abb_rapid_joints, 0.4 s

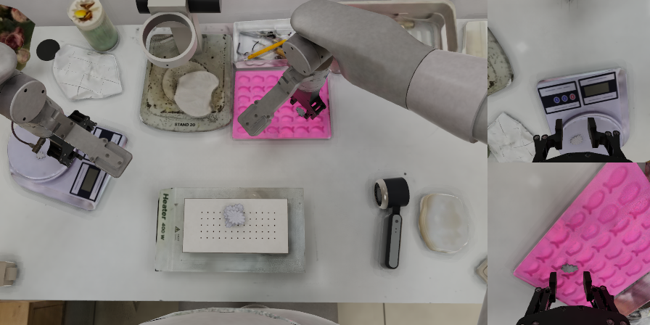R joints 88 19 -117 -71 12 8 63, 468 -94 44, 0 0 -100, 75 66 0, 34. L joints -111 63 131 -104 -8 7 -66, 366 311 121, 0 0 -100, -88 47 0, 32. Camera 146 -9 878, 24 4 -97, 0 -100 -4
T_ROB_R: MoveAbsJ [87.8,19.5,-116.7,-71.0,12.0,7.6,62.8], vmax, fine, tool0;
T_ROB_R: g_MoveTo 33.6;
T_ROB_L: MoveAbsJ [-110.8,62.5,130.9,-104.1,-8.1,7.1,-65.6], vmax, fine, tool0;
T_ROB_L: g_MoveTo 32.1;

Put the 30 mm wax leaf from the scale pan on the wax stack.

T_ROB_R: g_MoveTo 33.1;
T_ROB_L: MoveAbsJ [-108.2,62.9,132.0,-94.4,-7.0,-1.4,-63.5], vmax, fine, tool0;
T_ROB_L: g_MoveTo 33.3;
